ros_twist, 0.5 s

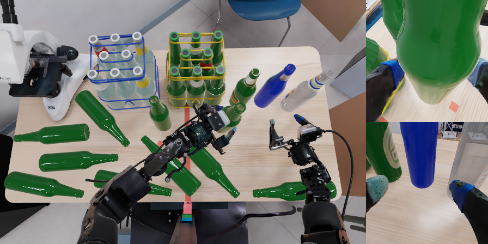R 349 -320 121, 94 23 -27, 23 -97 -1, 77. L 341 -128 171, 47 -78 -42, -87 -48 -9, 65. Camera 155 -4 873, 25 2 -97, -1 -100 -2

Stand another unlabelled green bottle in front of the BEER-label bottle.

right_twist: {linear: {x: 0.000, y: 0.000, z: 0.000}, angular: {x: 0.00, y: 0.00, z: 0.00}}
right_gripper: {position: 0.077}
left_twist: {linear: {x: 0.035, y: -0.052, z: -0.072}, angular: {x: -0.05, y: 0.15, z: 0.20}}
left_gripper: {position: 0.025}
